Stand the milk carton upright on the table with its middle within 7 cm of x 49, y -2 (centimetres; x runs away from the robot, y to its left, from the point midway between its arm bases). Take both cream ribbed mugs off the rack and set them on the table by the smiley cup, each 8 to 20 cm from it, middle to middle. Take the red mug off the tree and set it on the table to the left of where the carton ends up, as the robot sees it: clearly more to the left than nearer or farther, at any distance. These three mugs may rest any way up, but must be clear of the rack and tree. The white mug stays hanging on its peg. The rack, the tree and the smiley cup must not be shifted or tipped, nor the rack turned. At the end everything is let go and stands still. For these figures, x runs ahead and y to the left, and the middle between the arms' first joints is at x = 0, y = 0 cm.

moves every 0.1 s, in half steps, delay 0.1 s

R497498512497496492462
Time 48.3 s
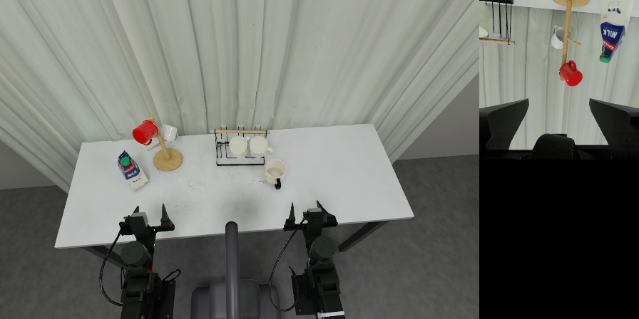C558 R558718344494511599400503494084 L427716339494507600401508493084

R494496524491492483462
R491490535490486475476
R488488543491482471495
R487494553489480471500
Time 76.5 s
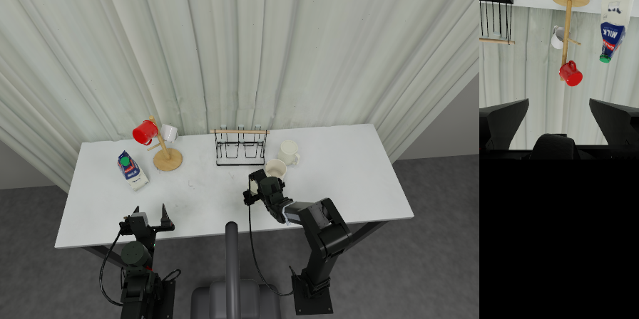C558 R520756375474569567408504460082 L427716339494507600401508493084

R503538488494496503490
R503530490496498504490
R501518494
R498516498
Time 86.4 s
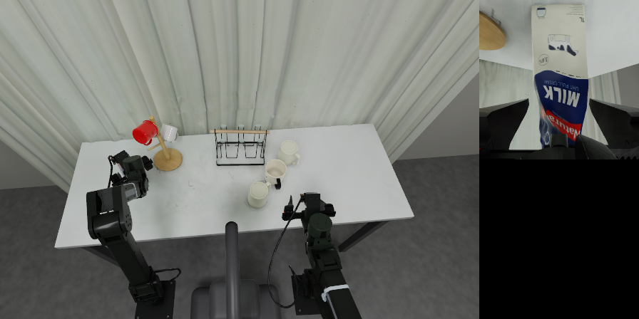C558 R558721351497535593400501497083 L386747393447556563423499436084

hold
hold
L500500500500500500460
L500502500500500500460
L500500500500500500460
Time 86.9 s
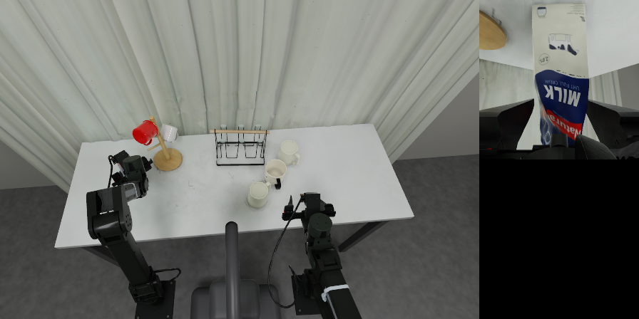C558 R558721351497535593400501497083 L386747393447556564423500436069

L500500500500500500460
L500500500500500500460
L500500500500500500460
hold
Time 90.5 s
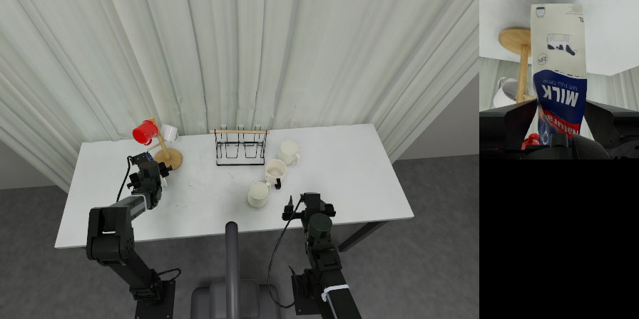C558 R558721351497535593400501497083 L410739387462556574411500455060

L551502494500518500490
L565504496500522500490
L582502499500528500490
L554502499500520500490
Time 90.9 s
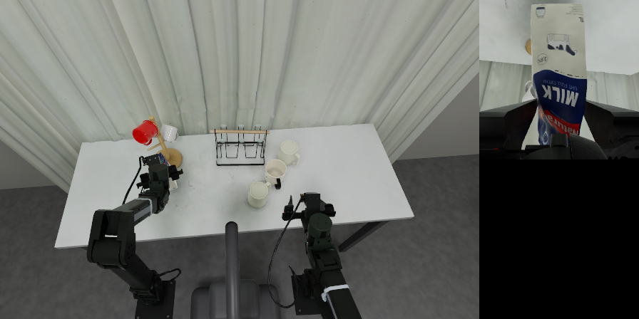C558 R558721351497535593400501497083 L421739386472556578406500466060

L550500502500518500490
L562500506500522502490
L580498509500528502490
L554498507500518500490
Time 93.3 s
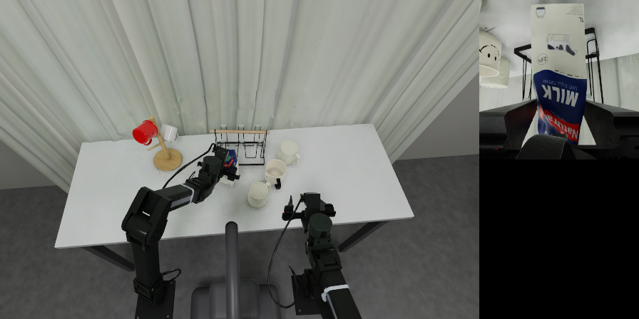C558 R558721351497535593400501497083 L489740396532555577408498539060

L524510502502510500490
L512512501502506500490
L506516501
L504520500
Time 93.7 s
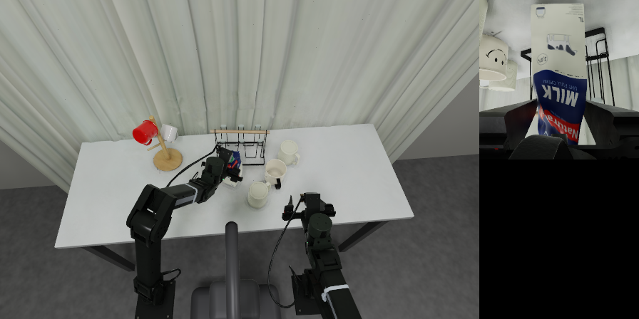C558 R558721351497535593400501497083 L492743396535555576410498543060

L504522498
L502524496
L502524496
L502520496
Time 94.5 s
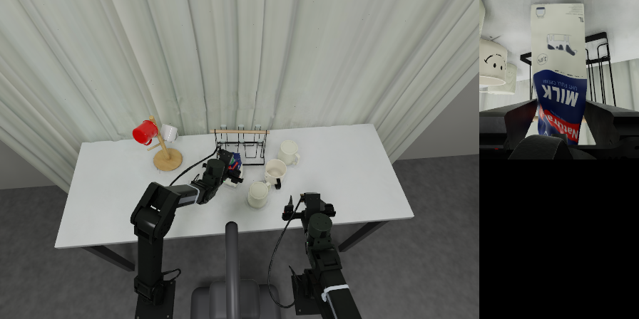C558 R558721351497535593400501497083 L493746397535554577410498543060

L500510496
L500506496
L500504498
hold
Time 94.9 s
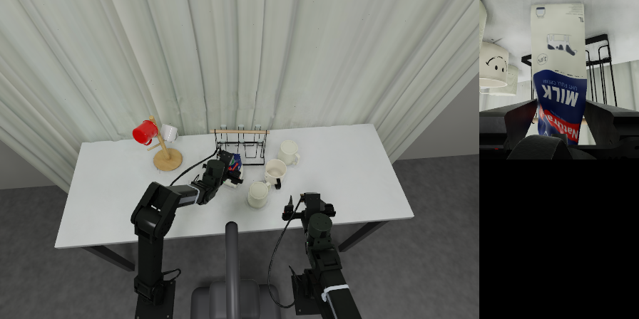C558 R558721351497535593400501497083 L493747396536554576410498544060

hold
L500502500500502500525
L500502500500502500525
L500502500500500500520
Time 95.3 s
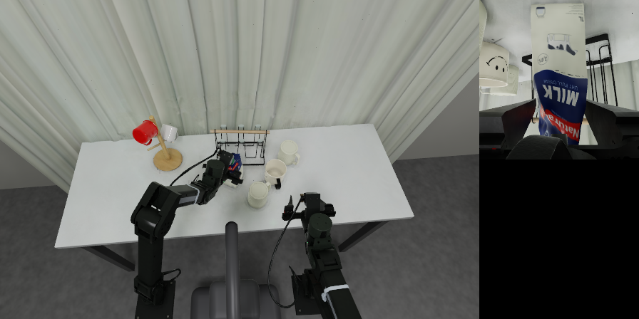C558 R558721351497535593400501497083 L493747396536554576410498544072

L500502498
hold
hold
hold
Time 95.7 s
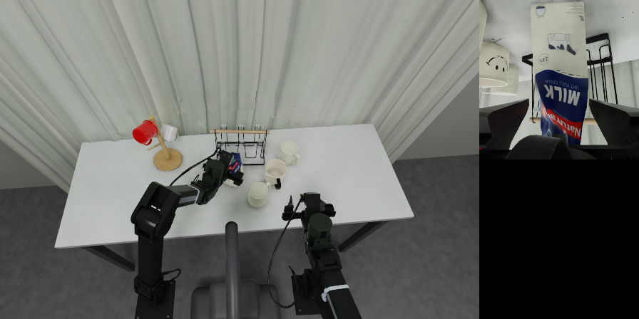C558 R558721351497535593400501497083 L493747396536554576410498545083

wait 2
L490488479
L479474460
L476446454
L476432454
L487456471
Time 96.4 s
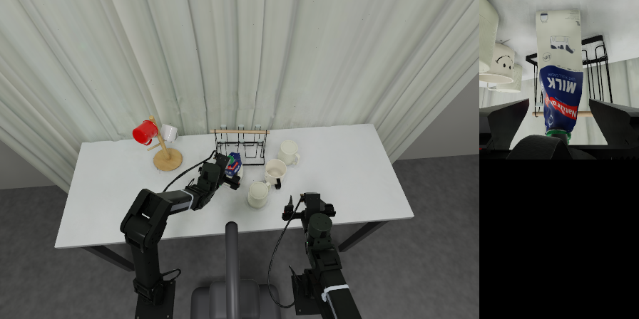C558 R558721351497535593400501497083 L490741389536554576411498545083

L495488490
L498506498
hold
hold
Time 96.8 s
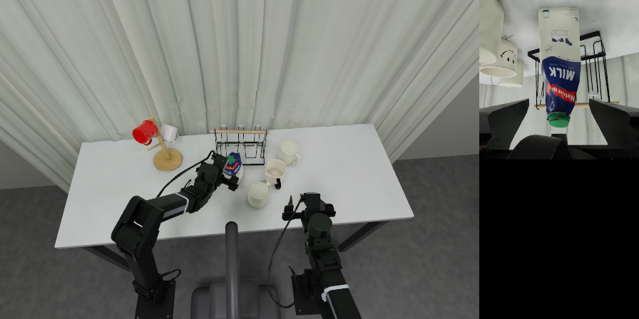C558 R558721351497535593400501497083 L489737386537554576411498545083

hold
L472490496503492492500
L447480489503484484500
L431472490508480477500
L430468494510478473500
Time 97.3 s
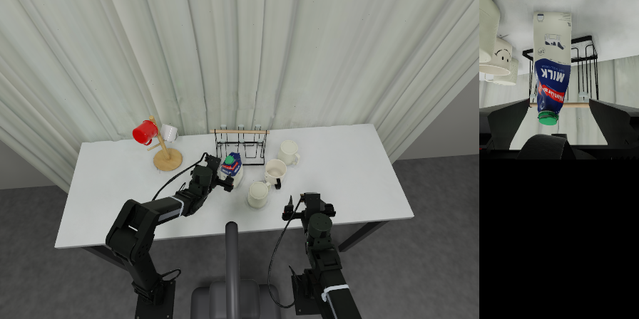C558 R558721351497535593400501497083 L481736384534552579408502538083

L448474493508484477500
L446472495510484477500
L438472494512482475500
L448474497510484479500
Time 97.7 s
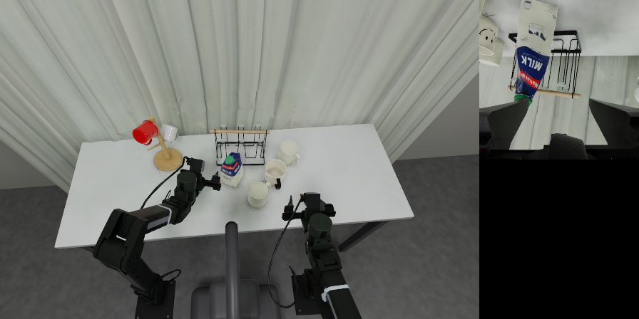C558 R558721351497535593400501497083 L471733383531545584405513528083

L448472501512484479500
L440472501512482475500
L448476501512484479500
L449472506514486479500
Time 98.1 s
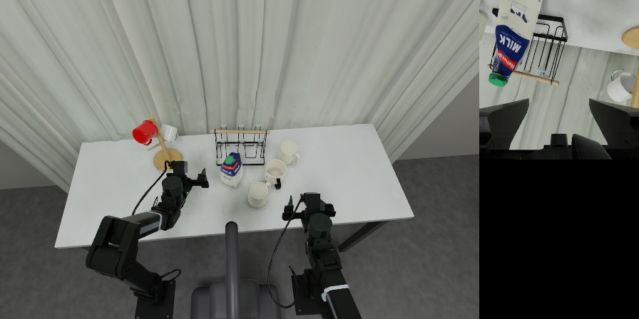C558 R558721351497535593400501497083 L457729382524535591405526515083

L441470507516484477500
L447472507514486479500
L447472509514486479500
L441470513516486477500
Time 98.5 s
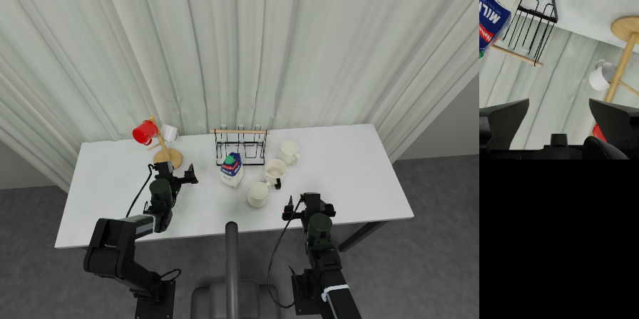C558 R558721351497535593400501497083 L446726383517525595407537507083

L447476513516486481500
L449474513518486482500
L440472517518486480500
L446474515516488481500
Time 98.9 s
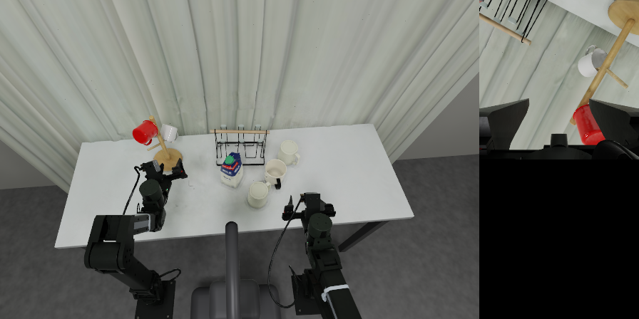C558 R558721351497535593400501497083 L435722386509515598412548501083

L446470517520488482500
L440466519524486478500
L453470514520488484500
L456470516522488484500
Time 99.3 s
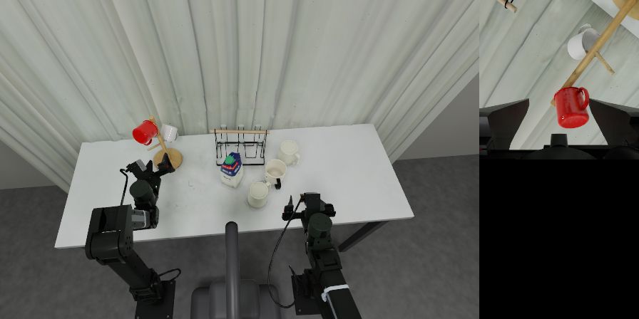C558 R558721351497535593400501497083 L424719389501504600419559498083

L454472520522488482500
L454476516520488484500
L468476519517492489500
L480480522513494493500
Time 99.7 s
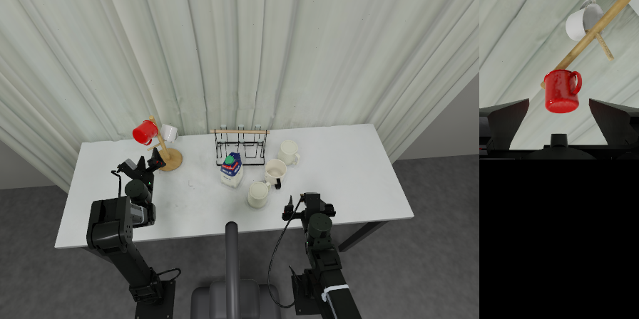C558 R558721351497535593400501497083 L416716393493494600426567499083

L482484520511496493500
L484488519509496495500
L489490515506498497500
L489490513506498497500
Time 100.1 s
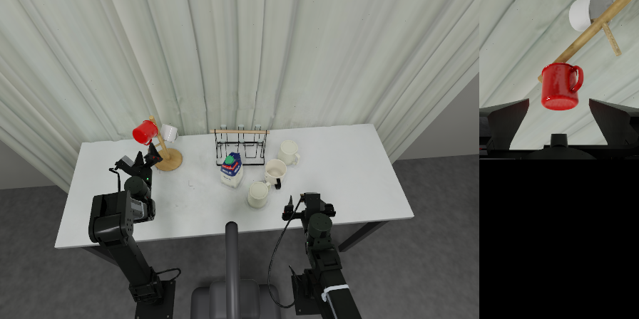C558 R558721351497535593400501497083 L413714397490489599429571501083

L489492511506498497500
L489492511504496498500
L489492511504496498500
L493494507
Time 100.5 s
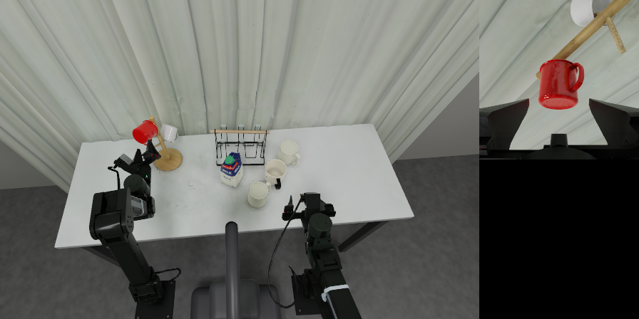C558 R558721351497535593400501497083 L411713399488486598431572502083

L498498504
L498496502
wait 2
L496494522
L495490536502500502500
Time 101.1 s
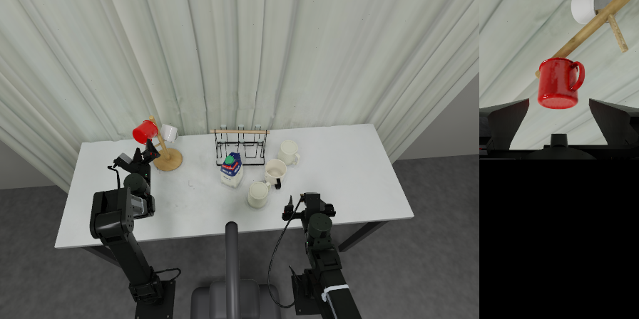C558 R558721351497535593400501497083 L410712400487485598431572502083

L497494538
L500500522
L500502518
L498500520
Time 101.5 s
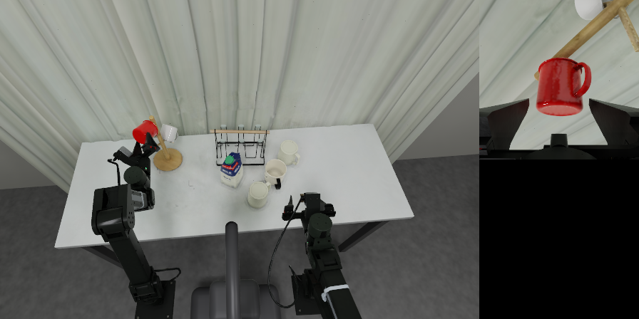C558 R558721351497535593400501497083 L410711406487484598431572503083

L498500520
L498500518
L501502516
L501500516
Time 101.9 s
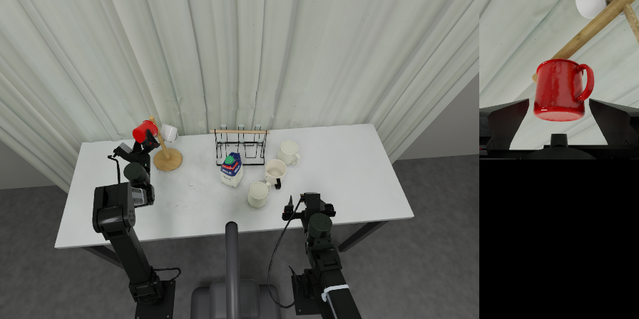C558 R558721351497535593400501497083 L409710409487484598431572503083

L501500516
L499502512
L501504506
L502504504
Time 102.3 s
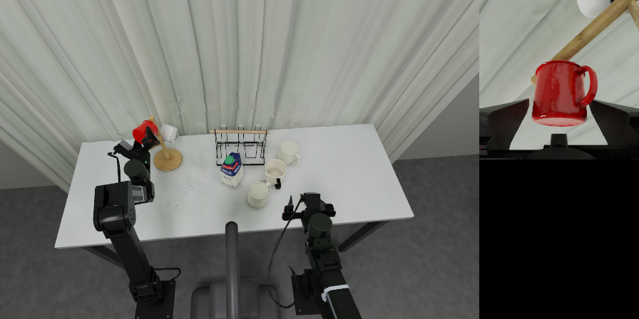C558 R558721351497535593400501497083 L409710412487484598431572503083

hold
hold
hold
hold
L500500500500502502460
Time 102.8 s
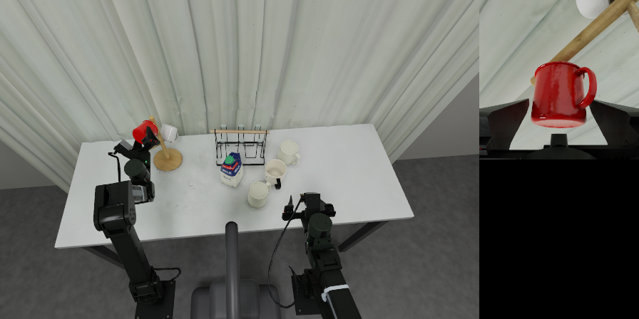C558 R558721351497535593400501497083 L409710412487485598431572503083

L500500500500502502460
L500500500500500500460
L500500500500500500460
L500500500500500500460
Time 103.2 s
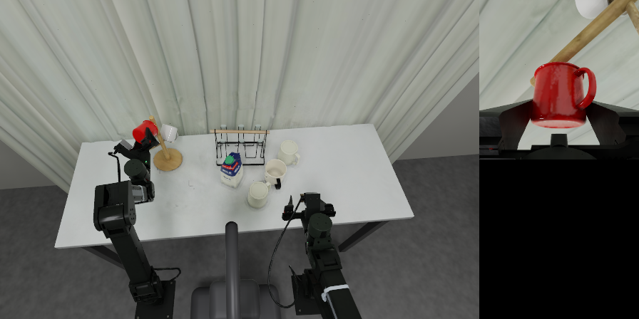C558 R558721351497535593400501497083 L409710412488485598430572503068

L500500500500500500460
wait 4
L499490494
L495480488
L490472475
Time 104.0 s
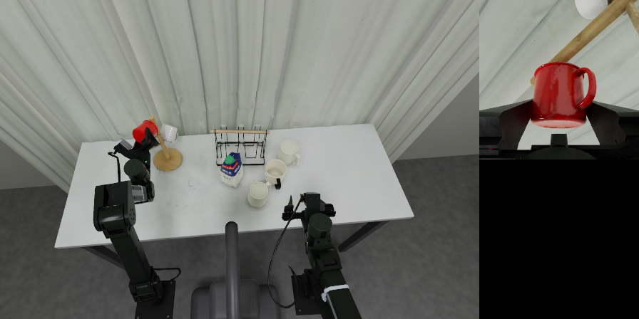C558 R558721351497535593400501497083 L409710412488485598431572502068

L489470469
L487474465
L489478465
L491482467
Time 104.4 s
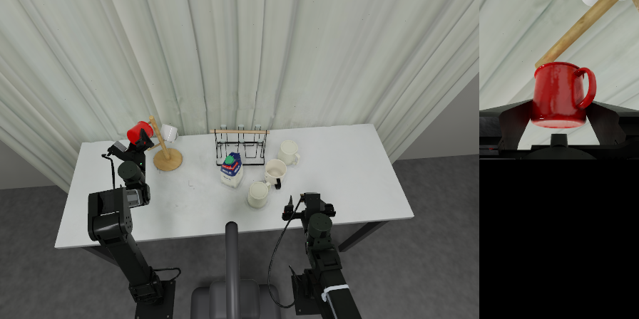C558 R558721351497535593400501497083 L406706407487485598430572501068

L496488480
L497490484
L496490482
L496486482
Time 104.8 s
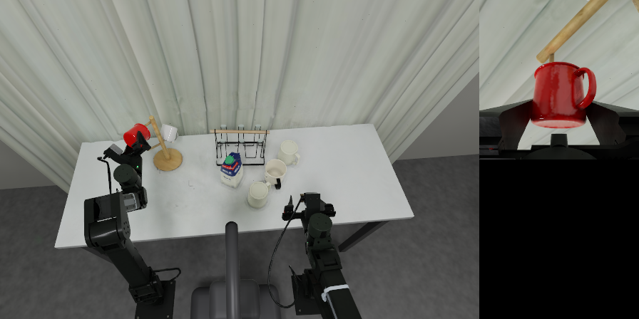C558 R558721351497535593400501497083 L405704403487485598430572501068

L495486484
L497488484
L497490484
L497490484
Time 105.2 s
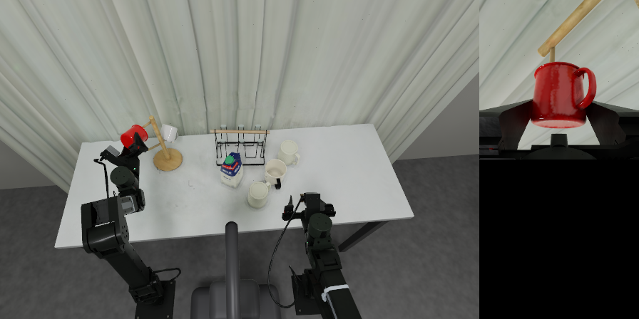C558 R558721351497535593400501497083 L403702400487485598430572501068

L499492490
L501492494
L502494496
L502494496
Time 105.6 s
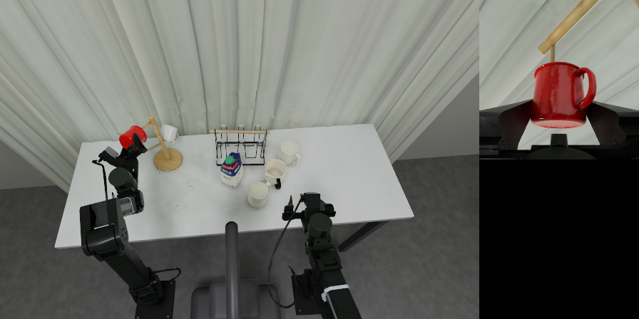C558 R558721351497535593400501497083 L403702398487485598430572502068

L502494496
L502494496
L500496498
L500496498
L500496498
hold
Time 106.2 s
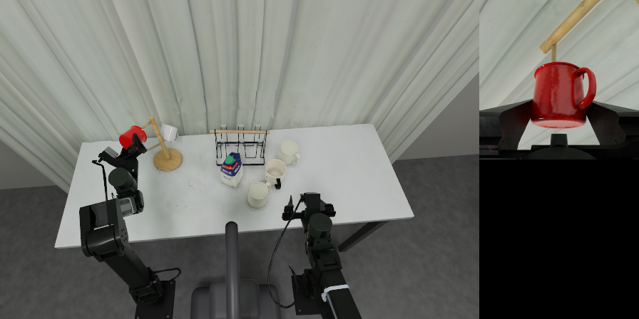C558 R558721351497535593400501497083 L403701398487485598431572502068

hold
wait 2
L497518486491500505490
L492536473481498510490
L491556465470496517490
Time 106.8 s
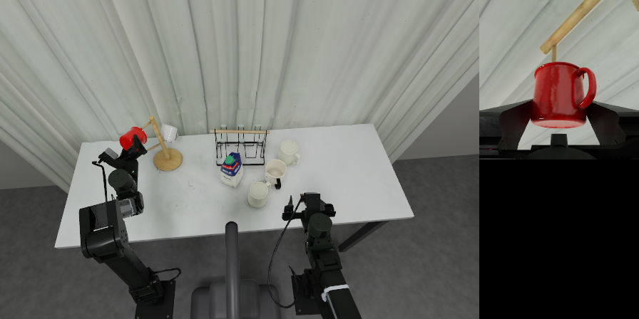C558 R558721351497535593400501497083 L403703396488487598430571501068

L491570463466496519490
L494552477475498514490
L498554482475500514490
L498564478470500517490
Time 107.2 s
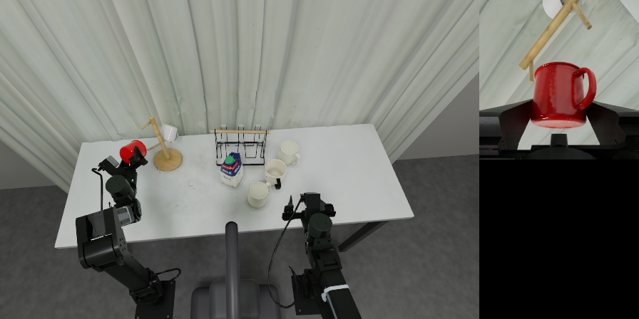C558 R558721351497535593400501497083 L401713390486503599424563488068

L500556482475500514490
L499558486475500514490
L501566486470502517490
L499554490475500514490
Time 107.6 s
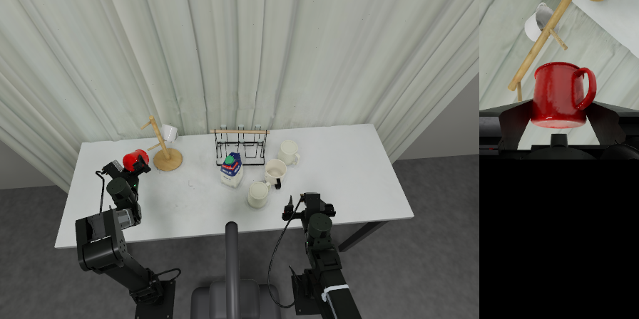C558 R558721351497535593400501497083 L402721387487515598419556480068

L501562494473502514490
L504570496469504515490
L504554498475504512490
L504552504475504514490
